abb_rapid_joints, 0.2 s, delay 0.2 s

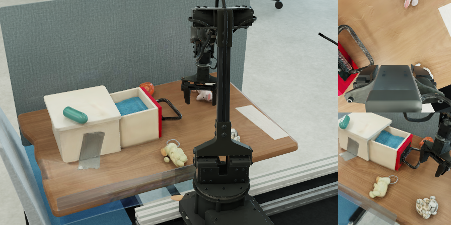R joints -18 19 13 2 54 5, 326 -101 88, 1 1 -100, -40 -91 -1, 56. Camera -651 341 725, 79 -29 -53, -34 -94 1
MoveAbsJ [-17.8,18.8,13.4,2.0,54.4,5.3], vmax, fine, tool0;
g_MoveTo 56.0;

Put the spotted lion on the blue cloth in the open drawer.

MoveAbsJ [-16.5,17.9,16.7,0.9,52.4,12.7], vmax, fine, tool0;
